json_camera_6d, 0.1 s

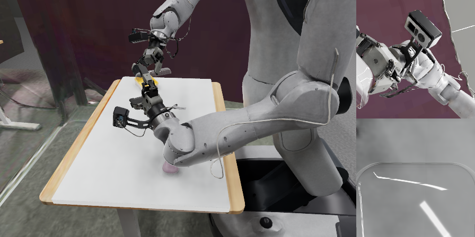R -125 -165 842, -27 92 -29, -81 -6 58, 103. L -123 -113 682, -52 -76 38, 24 -56 -79, 120. Camera 544, 0 -81 -58
{"right": {"position": [-0.125, -0.165, 0.842], "rotation": [-0.518, -0.391, -0.761, -0.811, -0.058, 0.582], "gripper": 0.103}, "left": {"position": [-0.123, -0.113, 0.682], "rotation": [-0.820, 0.321, -0.473, 0.239, -0.559, -0.794], "gripper": 0.120}}

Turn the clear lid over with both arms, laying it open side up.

{"right": {"position": [-0.137, -0.173, 0.812], "rotation": [-0.632, -0.461, -0.623, -0.677, -0.063, 0.734], "gripper": 0.076}, "left": {"position": [-0.117, -0.120, 0.692], "rotation": [-0.823, 0.408, -0.396, 0.196, -0.450, -0.871], "gripper": 0.120}}
